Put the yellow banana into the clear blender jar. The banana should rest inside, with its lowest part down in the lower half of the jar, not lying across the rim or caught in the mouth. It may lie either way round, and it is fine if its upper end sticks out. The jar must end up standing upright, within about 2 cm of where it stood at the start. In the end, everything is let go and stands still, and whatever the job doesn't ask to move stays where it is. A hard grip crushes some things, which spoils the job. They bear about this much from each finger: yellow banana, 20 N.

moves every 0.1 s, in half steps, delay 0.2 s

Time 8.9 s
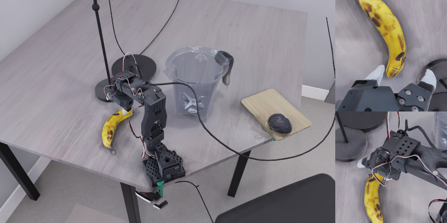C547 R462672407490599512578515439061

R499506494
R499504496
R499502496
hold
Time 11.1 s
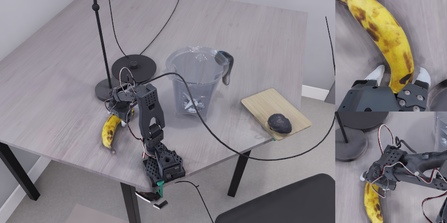C547 R460685407493599509578511439048

R493504505500498498484
R493504505500498498485
R496506503498498498477
R500506498498500498484
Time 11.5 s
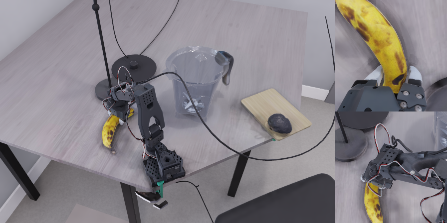C547 R458685409491599510578513439034

R502506498498500498488
R502504498498500498491
R503504495497500496492
R503504495497500496492
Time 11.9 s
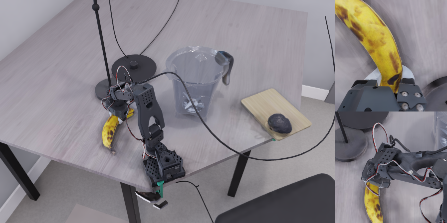C547 R457685409491599511578514439024

R503506495
R504506497
R503504495
R503504495
R502504498
R502506498
R502504498
R502504498
R502504498
R502486498
R502466498
R510440515505500503490
R514418536518500513490
R521402557531502519490
R533400558533502517490
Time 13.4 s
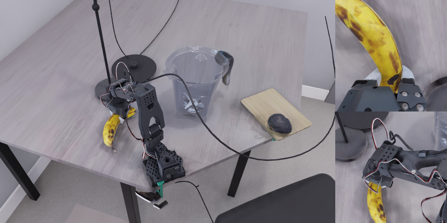C547 R459680409493599508579510439023

R537396555537504515490
R540394550541504514490
R541396542542504512490
R542398538542506510490
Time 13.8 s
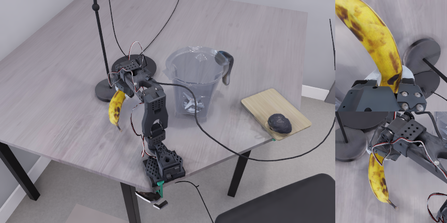C547 R464662419483595528576530443023

R543402530542506508490
R544404526543508505490
R542406520543508503490
R541406516543508501490
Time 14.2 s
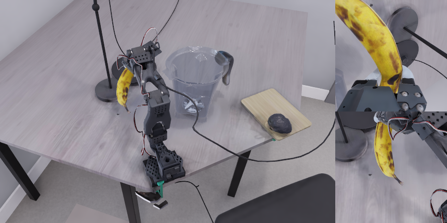C547 R471644426480583552572549451023

R542408512543510501490
R542410508543510501490
R541412504544510499490
R540414500544510497490
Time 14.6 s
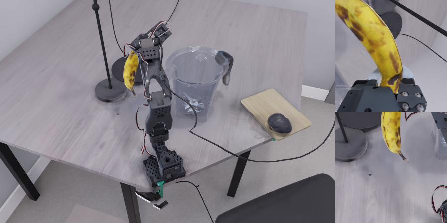C547 R478628430481567572569562461023

R540416496542512498490
R540416496542514498490
R542424494540514496490
R541428490539516492490
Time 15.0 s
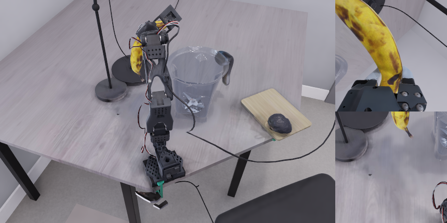C547 R485613431487545588566570474023

R540434486537514490490
R538440486533516491490
R524462488521510495490
R513480492512506496490
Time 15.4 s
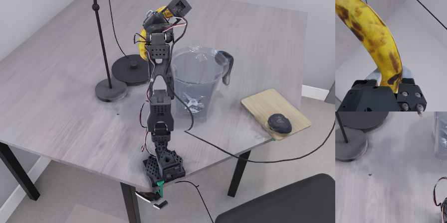C547 R492602431496527596567572483023

R507488493508504497490
R507486493508502497490
R507486493508502497490
R507486491510502496490
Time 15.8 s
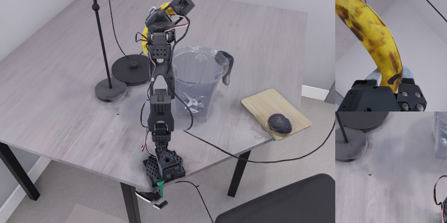C547 R493600431498523597567572484023

R507488493508502497490
R507486493508504497490
R507484491508504497490
R507488493506504497490
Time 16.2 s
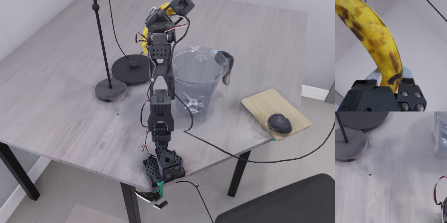C547 R493600431498522597567572485023

R507490493506504497490
R507490493506504497490
R507488491506504497490
R507488491506504497490
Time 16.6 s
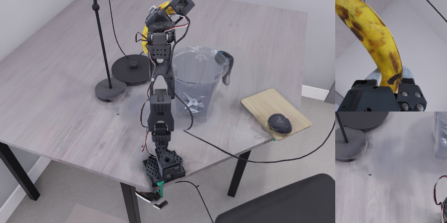C547 R493599431498522598567572485023

R507490493506504497490
R507490493506504497490
R507490493506504497490
R507490493506504497490
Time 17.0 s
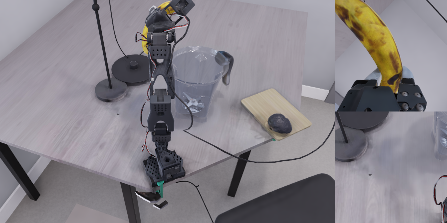C547 R493599431498522598567572485023

R507490493506504497490
R526474482515510494490
R542458473524520488490
R561462474524528482490
R568476481517532479490
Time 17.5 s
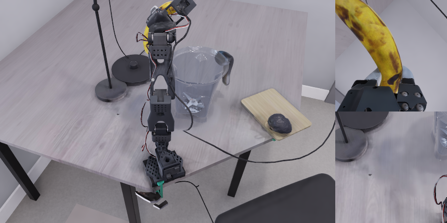C547 R496598430502519598568572485023

R566506494501528482490
R556530506490522485490
R543528505490516489490
R539532504491514491490
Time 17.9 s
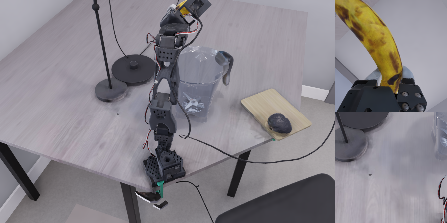C547 R508599429521516597572564474023

R539538504491514491490
R537540504489512492490
R533542501489510494490
R528546500491508493490
